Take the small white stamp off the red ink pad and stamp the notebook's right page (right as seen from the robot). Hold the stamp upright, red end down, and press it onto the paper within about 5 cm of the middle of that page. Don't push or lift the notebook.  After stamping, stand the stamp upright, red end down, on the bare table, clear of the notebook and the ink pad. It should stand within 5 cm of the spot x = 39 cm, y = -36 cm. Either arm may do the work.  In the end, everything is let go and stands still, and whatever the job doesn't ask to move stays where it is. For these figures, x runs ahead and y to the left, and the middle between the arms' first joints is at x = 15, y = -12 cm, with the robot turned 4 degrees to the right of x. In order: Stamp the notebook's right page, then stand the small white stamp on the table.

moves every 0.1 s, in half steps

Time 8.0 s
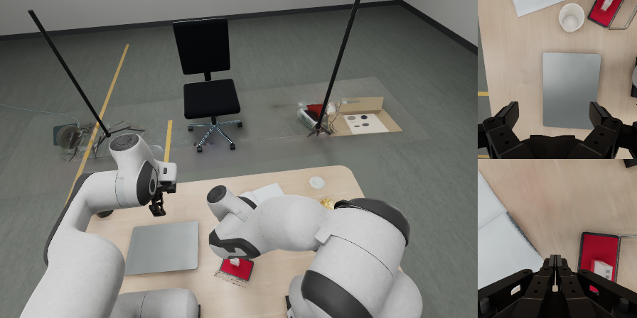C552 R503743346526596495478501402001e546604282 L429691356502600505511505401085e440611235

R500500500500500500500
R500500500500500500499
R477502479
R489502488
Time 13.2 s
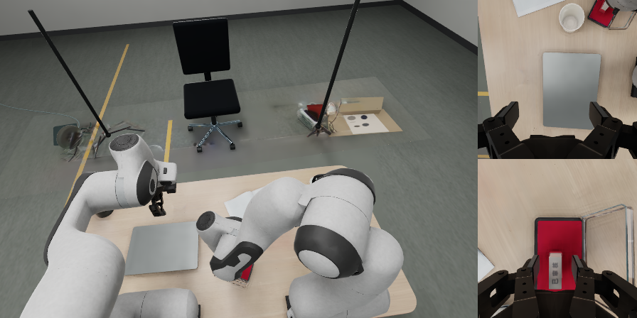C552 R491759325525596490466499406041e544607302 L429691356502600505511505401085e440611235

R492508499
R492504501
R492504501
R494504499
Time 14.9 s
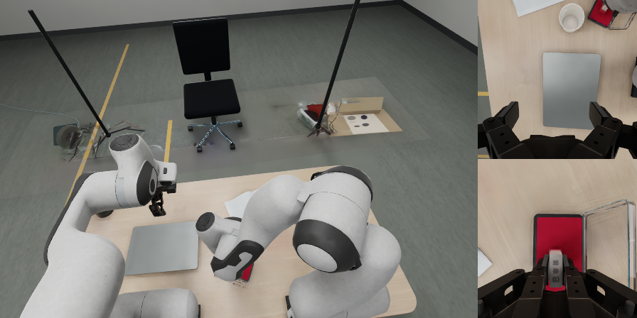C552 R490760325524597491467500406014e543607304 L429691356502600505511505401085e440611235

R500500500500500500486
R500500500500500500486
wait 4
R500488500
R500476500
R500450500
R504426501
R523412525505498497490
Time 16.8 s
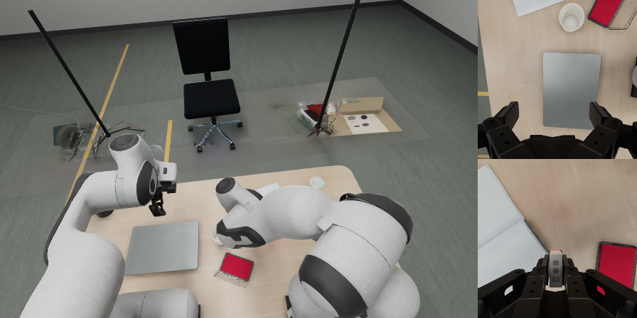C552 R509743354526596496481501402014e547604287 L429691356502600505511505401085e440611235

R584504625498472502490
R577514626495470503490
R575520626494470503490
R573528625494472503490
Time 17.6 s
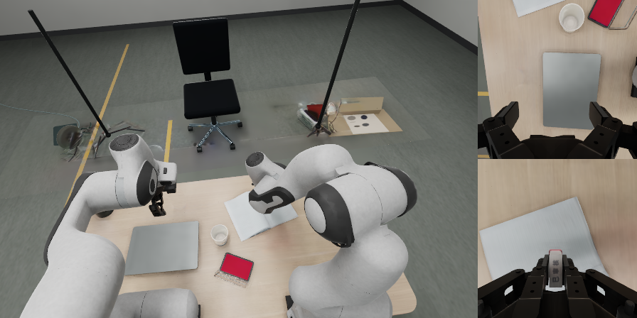C552 R534749390527596503506501400014e558608313 L429691356502600505511505401085e440611235

R529554567495490503490
R512548542497494504490
R501540524
R496522514
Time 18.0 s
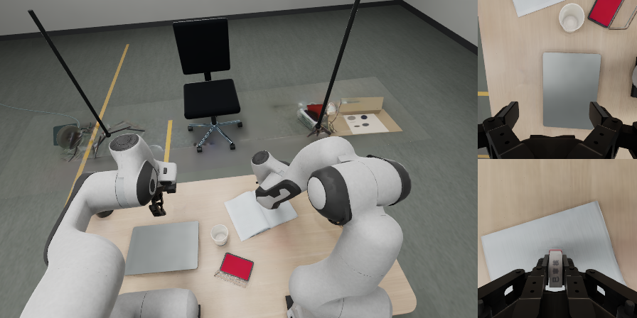C552 R538758395526597501509499400014e562613323 L429691356502600505511505401085e440611235

R493506509
R495494509
R497490510
R497488510
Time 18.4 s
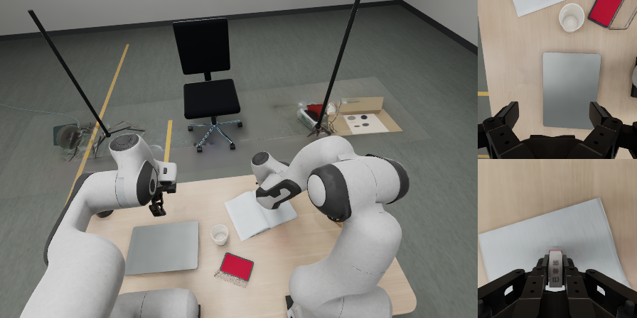C552 R537759396525597501509499400014e562614325 L429691356502600505511505401085e440611235

R499490508
R499490506
R500492502
R500494500
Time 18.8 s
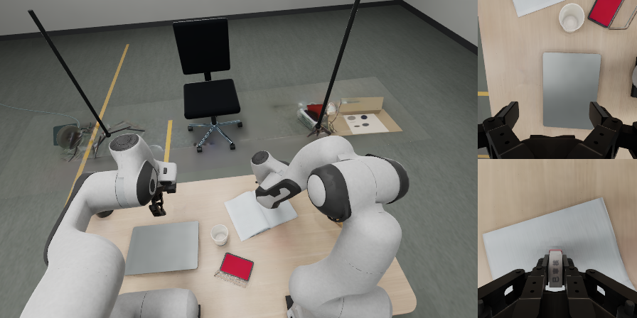C552 R537758397525597502509500400014e562614325 L429691356502600505511505401085e440611235

R500494498
R502494498
R502494498
R502494498
R502496498
R503496496
R503498496
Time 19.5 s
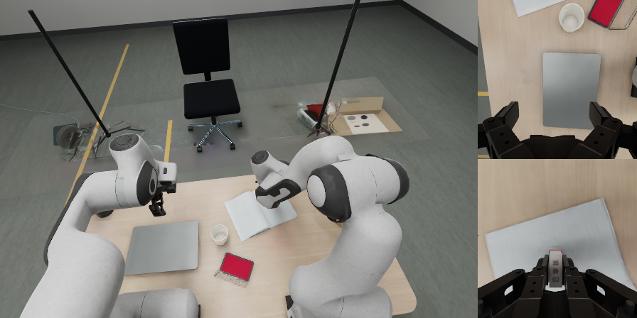C552 R537758397525597503509500400014e562614324 L429691356502600505511505401085e440611235

R501500494
R501500494
R501502494
R501500494
R501500496
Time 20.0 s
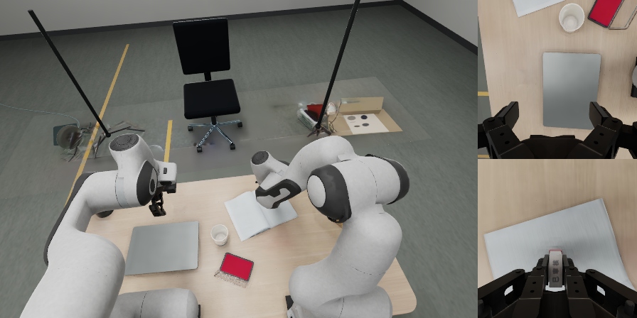C552 R537758397525597502510500400014e562614324 L429691356502600505511505401085e440611235

hold
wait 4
R500508500
R500516500
R500522500
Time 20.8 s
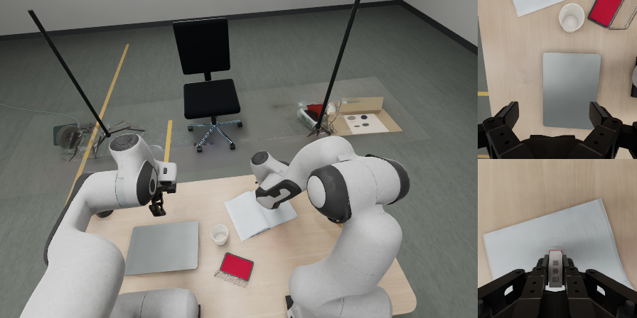C552 R537758396526597503509500400014e562614324 L429691356502600505511505401085e440611235

R500528502
R497532504
R497536506
R495538505
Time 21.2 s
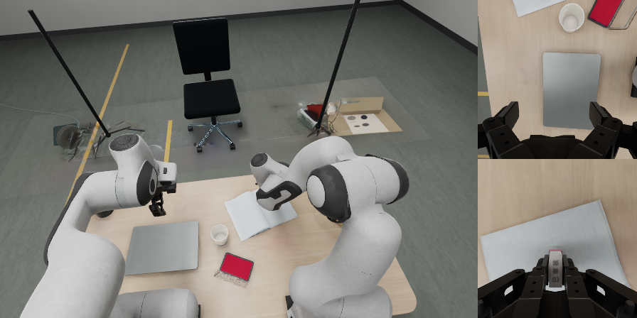C552 R538759396527596503509500400014e562614324 L429691356502600505511505401085e440611235

R495542503
R493542505
R494544503
R494544503
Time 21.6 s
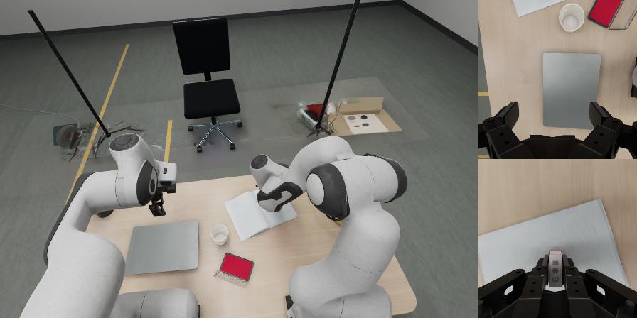C552 R538761395527596503510501400014e562615326 L429691356502600505511505401085e440611235

R494544503
R494544503
R494544503497500506490
R494544503497500506490
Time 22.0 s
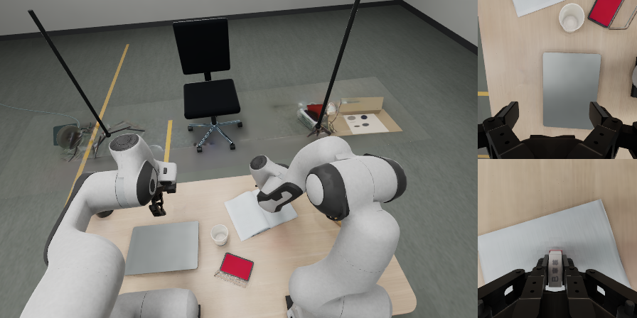C552 R538761395528596504510501401014e562615326 L429691356502600505511505401085e440611235

R494544503497500506490
R494544501495502505490
R494544501495502507490
R494544501495502507490
R494544501495502507490
R494530501495502507490
R494514501495502507490
R494488501495502507490
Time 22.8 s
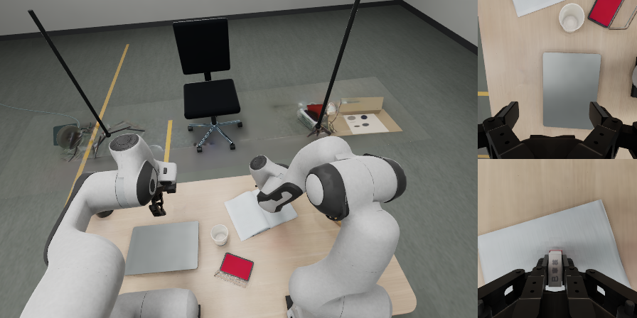C552 R538761395528596504510501401014e562614325 L429691356502600505511505401085e440611235

R494462501495502507490
R501450478495510505490
R513444453497520504490
R527454409498532502490
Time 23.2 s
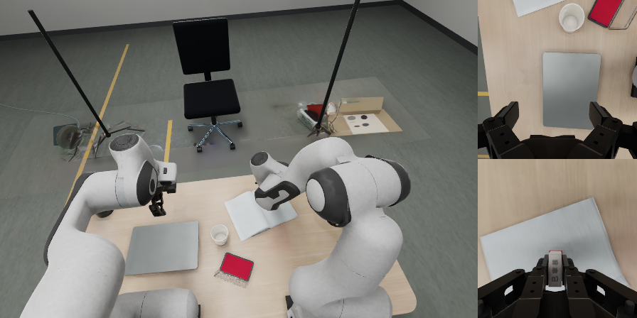C552 R537756393526597502503501400014e560612320 L429691356502600505511505401085e440611235

R538466374498540502490
R545478351498546500490
R548486345500550500490
R545492349502552502490
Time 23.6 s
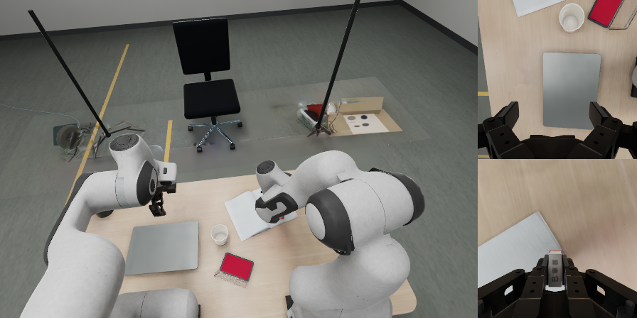C552 R542753375526596494484498401014e557606307 L429691356502600505511505401085e440611235

R542498354504552503490
R536504372506544503490
R528510385508538501490
R518518412508524501490
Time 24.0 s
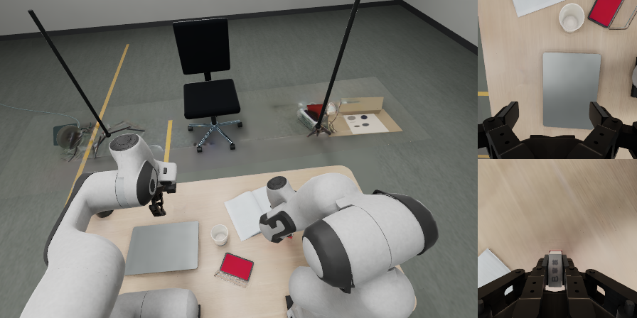C552 R549755354525596487461497408014e553603291 L429691356502600505511505401085e440611235

R510526431506514503490
R501528464505506505490
R492530485503504505490
R488524502
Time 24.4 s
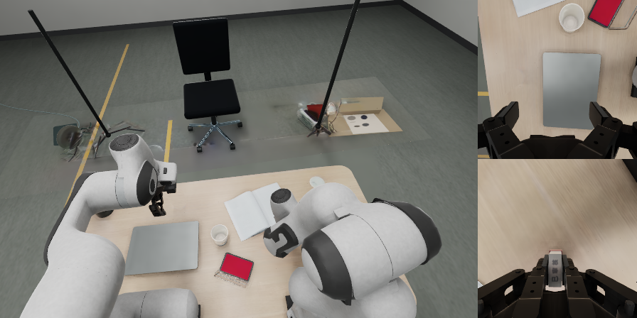C552 R552758344525596488456500410014e551603287 L429691356502600505511505401085e440611235

R486524510
R484524512499500506490
R484528510499500508490
R483528510497500508490
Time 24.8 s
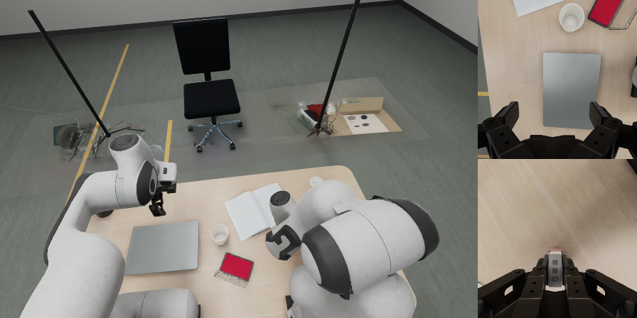C552 R553760344526596490456502410014e551603289 L429691356502600505511505401085e440611235

R481528509497500508490
R480528511497500508490
R478528513499500508490
R478522515499500510490
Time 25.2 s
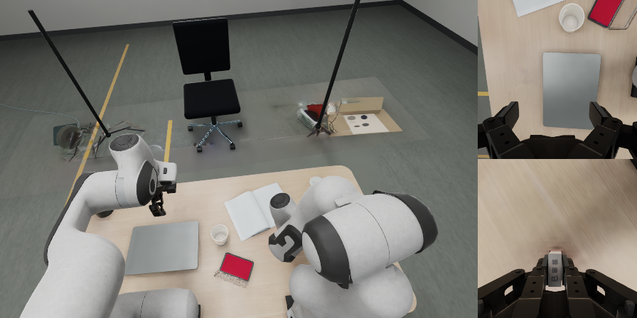C552 R553762343527596490457503410014e553603293 L429691356502600505511505401085e440611235

R476520515497502510490
R476520515496502512490
R476520515496502512490
R476518515496502512490
R476518515496502512490
R476518515496502512490
R476518515496502512490
R476518515496502512527
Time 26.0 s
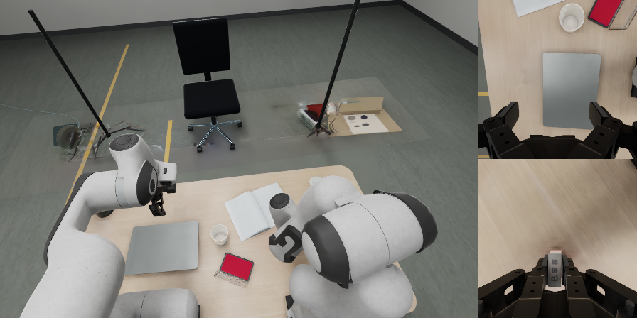C552 R553762343528596490457503410014e553603293 L429691356502600505511505401085e440611235

R476518515496502512527
R476518515496502512527
R478518515497502510516
R480516511495500507500
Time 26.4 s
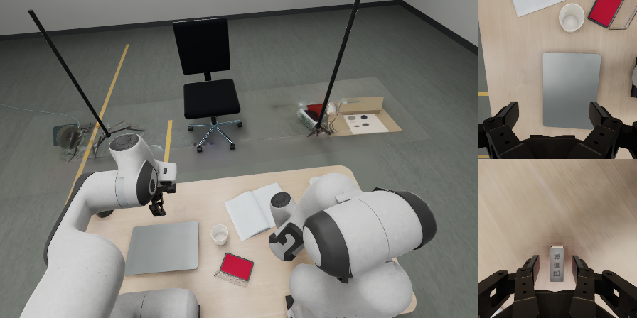C552 R552763345525596490456502410041e554604295 L429691356502600505511505401085e440611235

R485514506495500505500
R490510499
R495506495
R501500494
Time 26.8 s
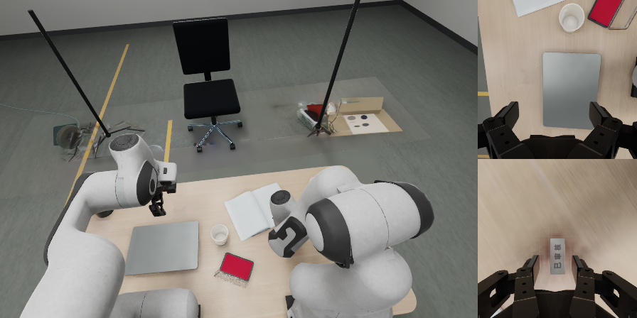C552 R550765346522597488456498410041e556604300 L429691356502600505511505401085e440611235

R505496497
R506494499
R506494499
R506480499
R506466499
R506430499
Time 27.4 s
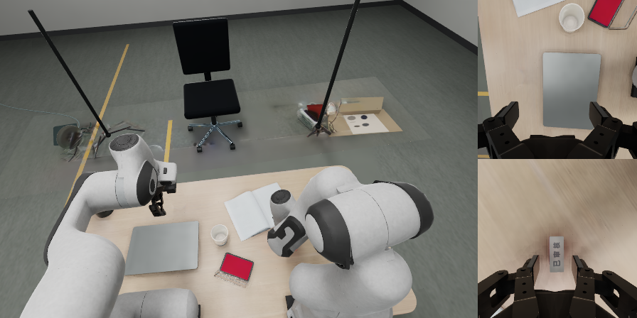C552 R549764346520597486454497411041e555604298 L429691356502600505511505401085e440611235

R508396497503496496500
R511370495505494495500
R510356497509494495500
R507376493508496497500
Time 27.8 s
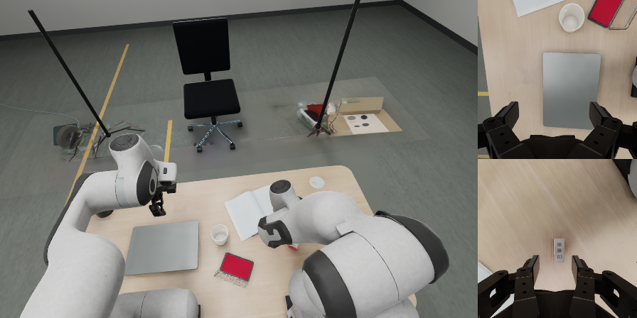C552 R550749347524596486455499411041e550603277 L429691356502600505511505401085e440611235

R504404488506496501500
R498444484501498504500
R495476479499498508500
R491494479497498510500
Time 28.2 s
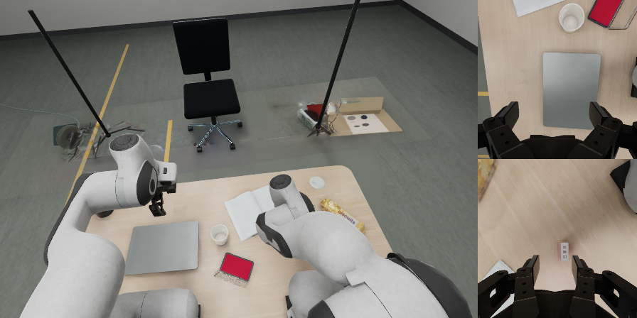C552 R552739348527596490455504411041e550606262 L429691356502600505511505401085e440611235

R489500478495498509500
R487500480495498509500
R486498482495498509500
R488498486497498510500
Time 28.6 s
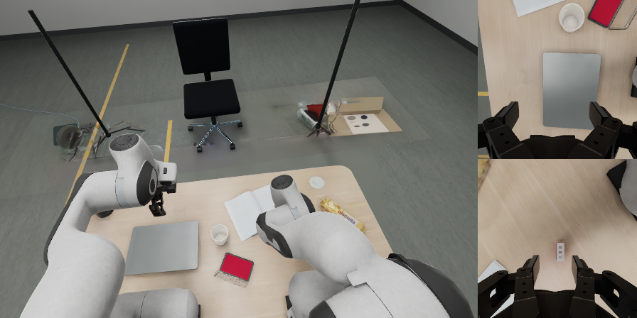C552 R551740346525596489456501410041e550606261 L429691356502600505511505401085e440611235

R493496491499498506500
R497494494
R501494496
R502496498
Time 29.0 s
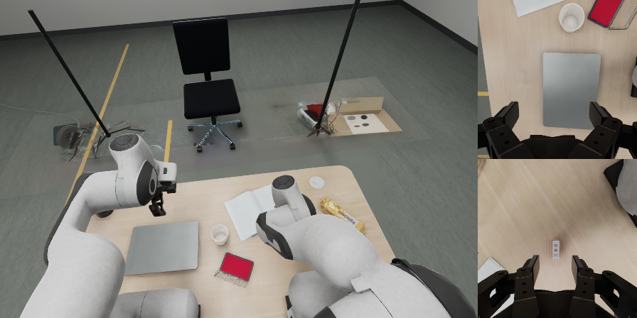C552 R550739345523597488456499410041e551606259 L429691356502600505511505401085e440611235

hold
hold
hold
hold
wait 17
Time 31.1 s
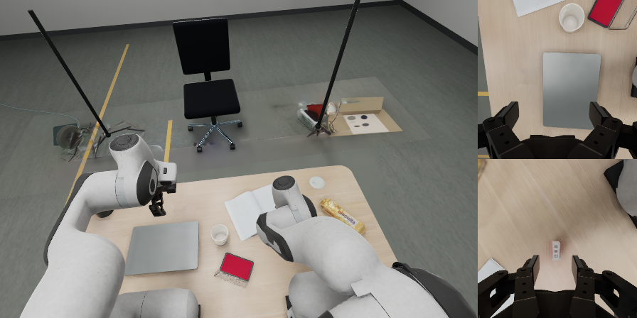C552 R550739345523597489456500410041e551607258 L429691356502600505511505401085e440611235

hold
hold
R499500504
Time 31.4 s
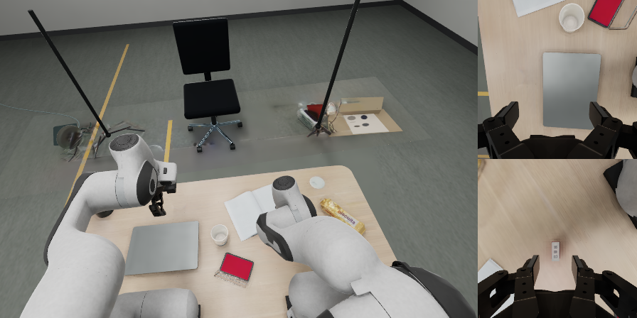C552 R550739345523597488456500410041e551606259 L429691356502600505511505401085e440611235

done
